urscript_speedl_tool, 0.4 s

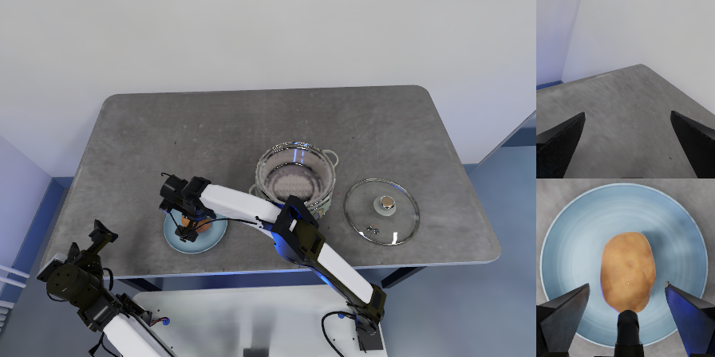R -220 814 351, -20 97 13, 39 -4 92, 77. L -480 714 270, -45 22 86, 73 -46 50, 88. Camera 867, -1 85 52, 100 1 0

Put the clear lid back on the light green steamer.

speedl(in_tool([0.036, 0.006, -0.217, -0.08, 0.14, 0.16]), a=5) # right
rq_move(30) # right
speedl(in_tool([0.000, 0.000, 0.000, 0.00, 0.00, 0.00]), a=5) # left
rq_move(0) # left
